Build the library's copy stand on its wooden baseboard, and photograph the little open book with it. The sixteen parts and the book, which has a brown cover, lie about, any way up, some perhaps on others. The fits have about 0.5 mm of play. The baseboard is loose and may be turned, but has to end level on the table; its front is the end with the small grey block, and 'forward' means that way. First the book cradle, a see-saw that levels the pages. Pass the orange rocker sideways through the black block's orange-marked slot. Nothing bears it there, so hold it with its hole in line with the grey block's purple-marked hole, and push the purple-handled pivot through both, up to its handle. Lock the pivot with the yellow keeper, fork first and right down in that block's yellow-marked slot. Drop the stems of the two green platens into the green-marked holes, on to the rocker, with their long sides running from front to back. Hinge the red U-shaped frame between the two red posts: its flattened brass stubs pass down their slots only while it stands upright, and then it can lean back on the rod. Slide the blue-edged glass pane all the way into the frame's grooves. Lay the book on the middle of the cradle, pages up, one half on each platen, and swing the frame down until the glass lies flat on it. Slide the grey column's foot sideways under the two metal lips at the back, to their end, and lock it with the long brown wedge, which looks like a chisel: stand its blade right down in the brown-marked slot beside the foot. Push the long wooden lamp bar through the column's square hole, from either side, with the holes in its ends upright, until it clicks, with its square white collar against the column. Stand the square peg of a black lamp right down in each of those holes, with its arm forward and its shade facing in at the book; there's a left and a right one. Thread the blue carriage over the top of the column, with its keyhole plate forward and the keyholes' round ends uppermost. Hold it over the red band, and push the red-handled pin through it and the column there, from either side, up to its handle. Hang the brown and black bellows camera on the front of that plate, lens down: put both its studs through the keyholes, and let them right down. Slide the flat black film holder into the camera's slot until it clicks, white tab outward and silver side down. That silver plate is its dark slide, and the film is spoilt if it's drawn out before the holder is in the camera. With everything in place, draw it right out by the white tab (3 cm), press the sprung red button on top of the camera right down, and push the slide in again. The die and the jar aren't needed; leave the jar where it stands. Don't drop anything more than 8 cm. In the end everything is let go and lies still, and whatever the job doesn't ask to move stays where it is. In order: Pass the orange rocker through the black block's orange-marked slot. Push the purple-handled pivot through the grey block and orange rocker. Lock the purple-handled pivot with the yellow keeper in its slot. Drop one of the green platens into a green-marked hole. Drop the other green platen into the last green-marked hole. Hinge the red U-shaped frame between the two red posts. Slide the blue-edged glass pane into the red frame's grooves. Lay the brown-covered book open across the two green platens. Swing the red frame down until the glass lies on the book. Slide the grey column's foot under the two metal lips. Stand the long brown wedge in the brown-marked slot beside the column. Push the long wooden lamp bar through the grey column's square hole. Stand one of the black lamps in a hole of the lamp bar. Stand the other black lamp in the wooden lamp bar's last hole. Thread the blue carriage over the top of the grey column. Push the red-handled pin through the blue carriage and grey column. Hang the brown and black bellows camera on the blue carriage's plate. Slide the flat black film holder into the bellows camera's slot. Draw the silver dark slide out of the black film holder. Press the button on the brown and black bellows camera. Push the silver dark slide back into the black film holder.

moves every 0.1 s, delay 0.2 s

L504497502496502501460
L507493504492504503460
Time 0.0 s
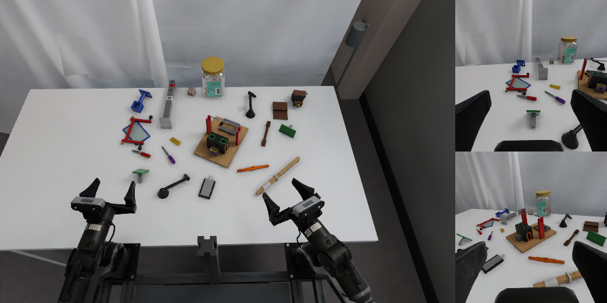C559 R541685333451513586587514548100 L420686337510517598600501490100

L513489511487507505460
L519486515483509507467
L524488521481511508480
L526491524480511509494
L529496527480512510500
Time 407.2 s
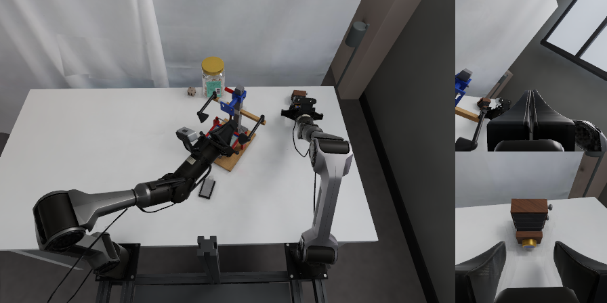C559 R582726442510546588599502488055 L508648362567479572548438438000

L500506501
L498505502
L498504503
L498504503
L498504503
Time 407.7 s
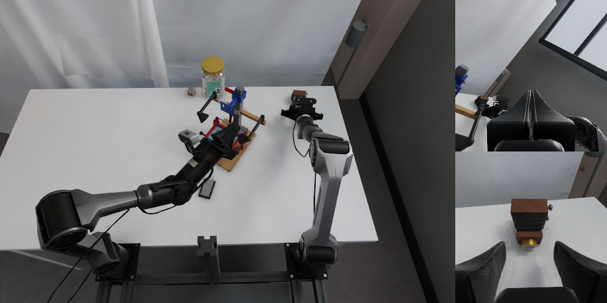C559 R582726442510546588599502488055 L510649361568479571547438437000

L498503502
L499502502
hold
hold
hold
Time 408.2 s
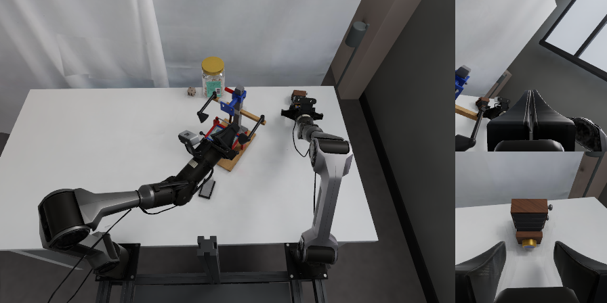C559 R582726442510546588599502488055 L509650362566478571547438437000

hold
R500504506 L500500500500500500540
R499509512 L500500500500500500540
R499509510 L500500500500500500540
R499509510499501500500 L500500500500500500540
R500507510 L500500500500500500540
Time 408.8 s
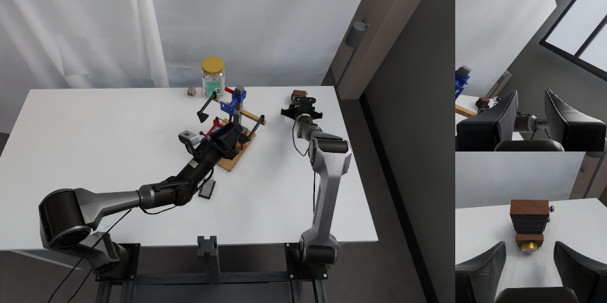C559 R582727444510545589599501488055 L509650362566478571547438437039

R501506511 L500500500500500500529
R500505508 L500500500500500500512
R500504506
R501504506
R501504507
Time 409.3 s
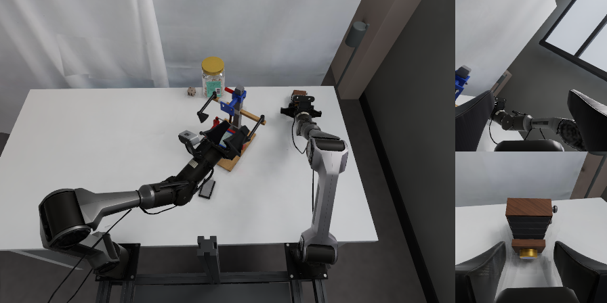C559 R583730448511546588599500488055 L509650362566478571547438437091

R501504508
R501504506
R501502503
hold
hold
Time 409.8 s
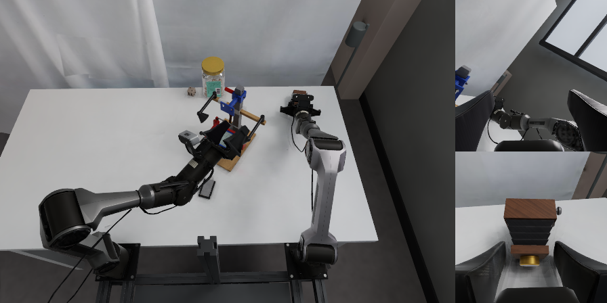C559 R583732451510546588599500488055 L509650362566478571547438437091

hold
R501500500500502501460
R500500500500502501460
R500500500500501500460
R499500500500500500461
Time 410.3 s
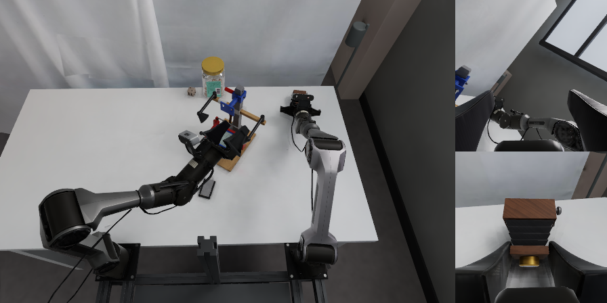C559 R583732451511546588599500488040 L509650362566478571547438437091

R499500500500500500461
R498500500500500500461
hold
hold
hold
hold
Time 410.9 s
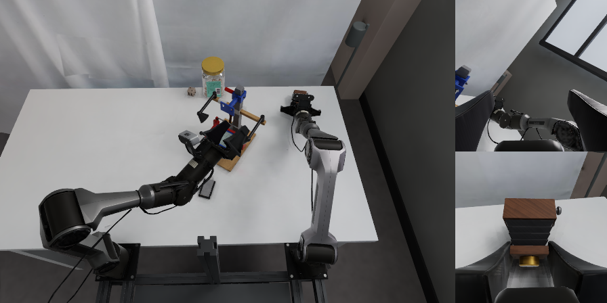C559 R583732451512546588599500487039 L509650362566478571547438437091

R500491500
R500481501501500500490
R500470500
R500459500
R495447493505497498490
R490442485508494497490
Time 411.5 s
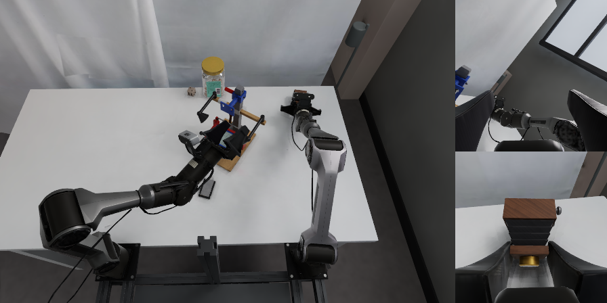C559 R583730450511548587599501487039 L509650362566478571547438437091

R481444475510491498490
R474445470512488498490
R469445467513486499490
R465445466514484499490
R463446465514483499490
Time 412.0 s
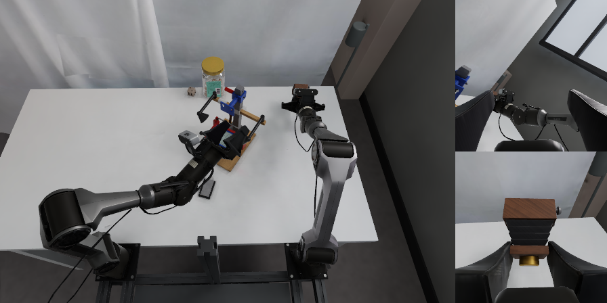C559 R578712441504542591600500495039 L509650362566478571547438437091

R462447463514483499490
R461450461513483500465
R461452459513483500465
R463458462512484501465
R466463465511485501490
